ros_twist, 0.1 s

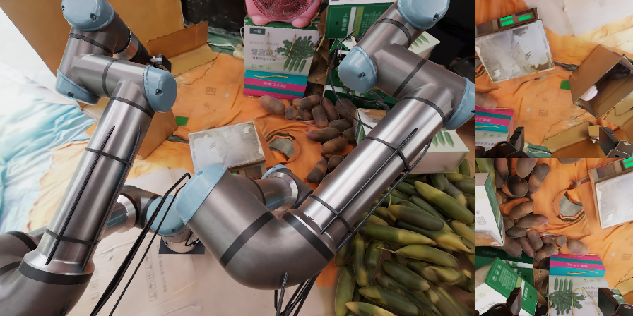R 382 -298 603, 49 0 -87, 6 100 4, 87. L 372 282 593, 44 0 -90, 1 100 1, 88. Camera -198 5 1128, 47 3 -88, 1 -100 -2

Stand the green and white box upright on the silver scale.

right_twist: {linear: {x: 0.153, y: -0.249, z: -0.183}, angular: {x: 0.51, y: -0.08, z: -0.86}}
right_gripper: {position: 0.088}
left_twist: {linear: {x: 0.000, y: 0.000, z: 0.000}, angular: {x: 0.00, y: 0.00, z: 0.00}}
left_gripper: {position: 0.088}
